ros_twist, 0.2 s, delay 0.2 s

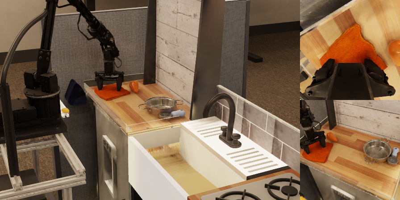R 256 162 18, 1 0 -100, 88 -48 1, 50. Camera -220 -1189 543, 39 84 -37, 91 -42 1

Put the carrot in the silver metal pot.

twist: {linear: {x: 0.143, y: -0.022, z: 0.076}, angular: {x: -0.02, y: 0.09, z: 0.67}}
gripper: {position: 0.050}
